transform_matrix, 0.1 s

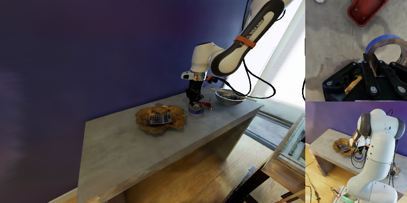R 483 253 79, 0 0 -100, -100 10 0, 14. Camera 135 744 445, 74 -42 -53, -51 -86 -3
matrix: -0.096 -0.995 -0.003 0.483 -0.995 0.096 0.001 0.253 0.000 0.003 -1.000 0.079; gripper: 0.014

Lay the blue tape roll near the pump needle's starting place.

matrix: -0.085 -0.996 0.003 0.480 -0.996 0.085 0.005 0.250 -0.006 -0.003 -1.000 0.032; gripper: 0.000
